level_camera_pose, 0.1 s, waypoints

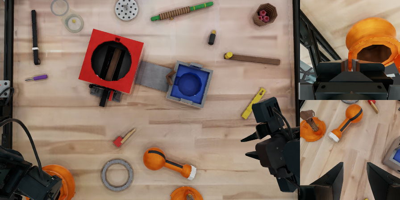R 218 656 -79, -57 80 -19, -31 0 95, 28. L -323 746 -189, -19 87 -46, 93 1 -37, 6. Camera 865, -1 100 4, 100 1 0
R555664230443580481469500595028 L419687203481587454593501463006

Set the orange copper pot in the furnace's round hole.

R555664230443580482469499595027 L424679208491587452598500481000
